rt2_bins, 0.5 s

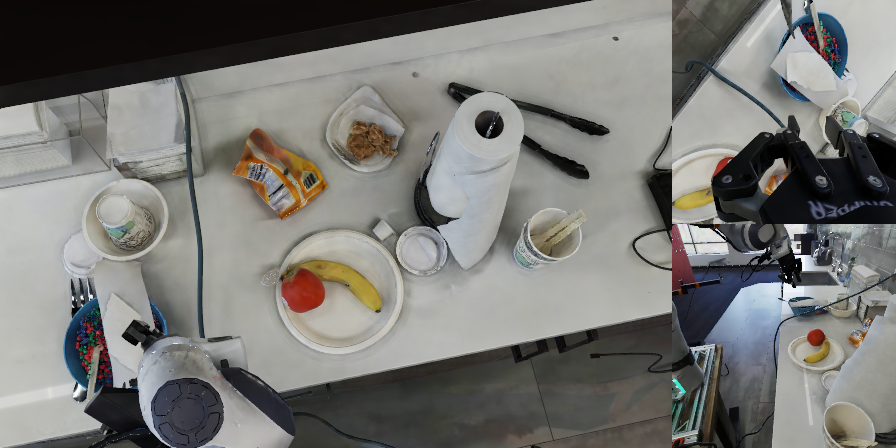R 530 229 211, 40 16 -90, 78 45 43, 40. Camera 308 51 1199, 27 -12 -95, -43 -90 0

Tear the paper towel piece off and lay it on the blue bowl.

0 128 128 128 129 128 128 139
